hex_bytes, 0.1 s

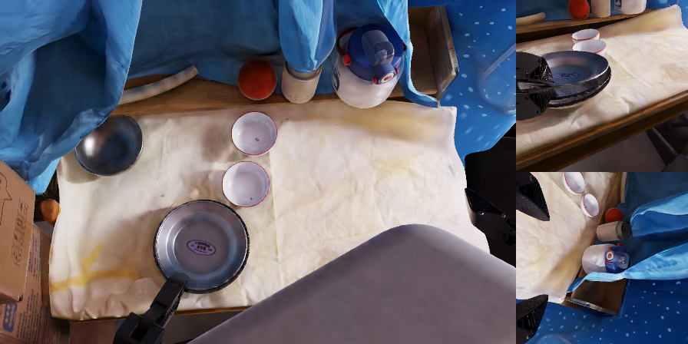R 318 647 209, -41 57 71, 87 1 50, 92. L -125 831 78, 34 61 72, -27 79 -55, 3. Camera 889, 0 95 30, 100 0 0

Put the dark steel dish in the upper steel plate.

8008008008008008000008007BE7FE7667FC802D91
